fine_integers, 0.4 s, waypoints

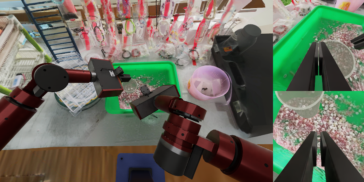R 477 8 32, 42 25 -87, 51 -86 0, 5. L 560 83 55, 34 -72 -60, -91 -42 0, 1. Camera 305 37 479, 41 1 -91, 1 -100 0
47717,814,3210,-28121,-7626,-7367,524,55952,8338,5527,20688,-13155,10281,108

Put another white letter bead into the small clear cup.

49912,3686,8222,-26411,-7734,-10249,125,55951,8339,5525,20693,-13170,10271,0
